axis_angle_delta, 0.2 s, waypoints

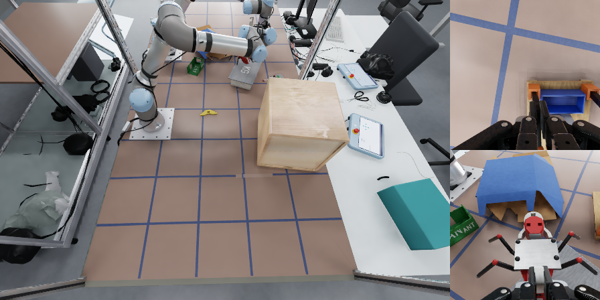R 585 70 202, -36 62 -70, 89 45 -6, 11. L 741 318 91, -1 4 -100, -98 -21 1, 8. Camera 421 -1124 993, 3 49 -87, 100 -3 2

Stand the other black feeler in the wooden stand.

right position: 0.0 0.0 0.0; gripper: 0.0
left position: 0.0 0.0 -0.4; gripper: 0.0
